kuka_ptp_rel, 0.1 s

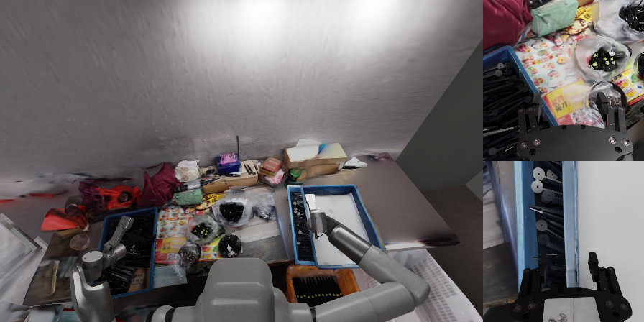R joints 93 74 -101 -115 134 39 -60, 439 -324 150, 44 -9 -89, -2 -100 9, 51. L joints 25 43 -54 -117 -18 58 -68, 357 426 238, 73 -33 -59, -37 -93 6, 70. Camera -93 -8 1206, 67 1 -74, -1 -100 -1

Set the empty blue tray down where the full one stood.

R: GRIP(47.9)
